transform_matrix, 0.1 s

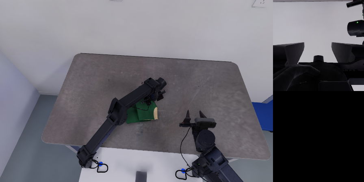R 247 -252 226, 99 4 -12, -3 100 2, 60. L 411 -61 27, 15 -12 -98, -45 87 -18, 45. Camera -138 25 972, 55 4 -83, 8 -100 1
right matrix: -0.125 -0.033 0.992 0.247 0.015 0.999 0.035 -0.252 -0.992 0.020 -0.124 0.226; gripper: 0.060
left matrix: -0.879 -0.453 0.148 0.411 -0.471 0.874 -0.122 -0.061 -0.074 -0.177 -0.981 0.027; gripper: 0.045

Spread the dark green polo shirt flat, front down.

right matrix: -0.125 -0.033 0.992 0.247 0.016 0.999 0.035 -0.252 -0.992 0.020 -0.124 0.226
left matrix: -0.880 -0.452 0.148 0.410 -0.470 0.874 -0.126 -0.061 -0.073 -0.180 -0.981 0.028; gripper: 0.046
